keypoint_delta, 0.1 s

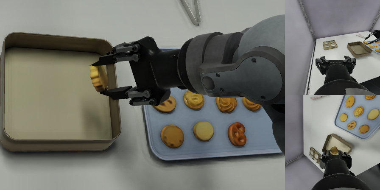R 151 593 299, -46 86 23, 48 46 -75, 42. L -185 530 121, 4 59 81, 100 3 -8, 102. Camera 702, 31 86 40, 94 -34 0

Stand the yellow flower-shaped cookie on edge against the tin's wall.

R446514501485489495467485495
